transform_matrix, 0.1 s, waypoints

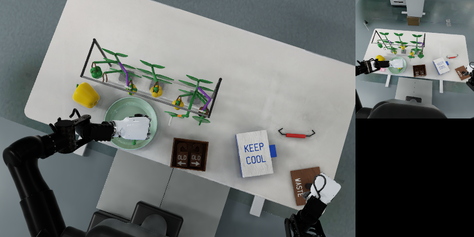R 402 -480 57, 7 16 -98, 90 -43 0, 71, tips -27 103 191, -28 191 205, -38 125 157, -59 130 148, -79 136 140. L 374 182 53, 7 4 -100, 25 -97 -3, 49, tips 9 108 197, 10 189 202, 23 127 151, 45 133 146, 66 138 140. Camera 279 -9 1560, 12 5 -99, 35 -94 0
right matrix: 0.422 0.904 0.074 0.402 0.889 -0.429 0.162 -0.480 0.178 -0.002 -0.984 0.057; gripper: 0.071; thumb: -0.027 0.103 0.191; index: -0.028 0.191 0.205; middle: -0.038 0.125 0.157; ring: -0.059 0.130 0.148; little: -0.079 0.136 0.140
left matrix: 0.965 0.253 0.069 0.374 0.251 -0.967 0.045 0.182 0.078 -0.026 -0.997 0.053; gripper: 0.049; thumb: 0.009 0.108 0.197; index: 0.010 0.189 0.202; middle: 0.023 0.127 0.151; ring: 0.045 0.133 0.146; little: 0.066 0.138 0.140

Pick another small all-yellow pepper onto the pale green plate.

right matrix: 0.413 0.908 0.070 0.402 0.892 -0.419 0.171 -0.480 0.185 -0.008 -0.983 0.056; gripper: 0.075; index: -0.029 0.190 0.206
left matrix: 0.964 0.255 0.077 0.377 0.252 -0.967 0.042 0.182 0.085 -0.021 -0.996 0.063; gripper: 0.055; thumb: 0.009 0.109 0.197
